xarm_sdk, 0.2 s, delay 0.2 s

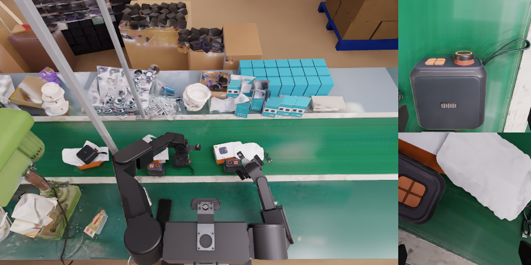R 444 -232 101, 56 -1 -83, 49 -80 34, 99. L 500 124 100, -1 -7 -100, -100 -8 2, 99. Camera -126 -1 1330, 54 3 -84, 1 -100 -3
right.set_servo_cartesian([443.9, -232.3, 100.9, 157.5, -26.0, 41.9])
right.set_gripper_position(844)
left.set_servo_cartesian([499.7, 124.4, 99.5, 179.0, -4.2, -85.5])
left.set_gripper_position(842)

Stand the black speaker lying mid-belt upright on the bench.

right.set_servo_cartesian([442.8, -230.3, 99.0, 157.5, -26.0, 41.9])
left.set_servo_cartesian([514.7, 129.5, 100.3, 180.0, 0.1, -84.4])
left.set_gripper_position(847)
